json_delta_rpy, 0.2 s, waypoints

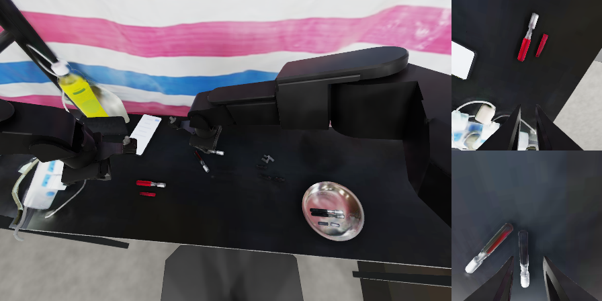R 539 74 23, 1 1 -100, 96 -26 1, 33. L 409 302 121, 0 0 -100, -97 -23 0, 17. Base. Camera 219 23 556, 50 0 -87, -1 -100 0

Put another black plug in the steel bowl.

{"right": {"position": {"x": -1.6, "y": -1.6, "z": -5.1}, "rotation": {"roll": -0.5, "pitch": -0.2, "yaw": 0.6}, "grip": 0.32}, "left": {"position": {"x": -0.2, "y": 0.1, "z": -0.2}, "rotation": {"roll": 0.1, "pitch": 0.1, "yaw": 0.0}}}
